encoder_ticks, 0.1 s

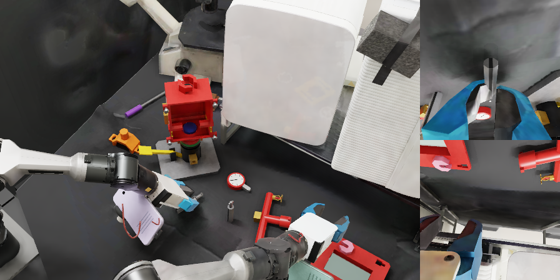R joints -24 79 -44 57 20 -120, 433 -400 147, 78 -7 -62, 1 99 -10, 41. L joints -50 107 -81 17 50 -85, 361 -70 25, 46 -12 -88, 30 95 3, 10. Camera -191 -482 1119, 53 34 -78, 54 -84 0
1772,2948,1544,2691,2276,681,41,1479,3270,1132,2238,2621,1079,10

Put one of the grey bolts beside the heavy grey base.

1772,2948,1544,2691,2276,681,42,1475,3276,1126,2247,2592,1066,0
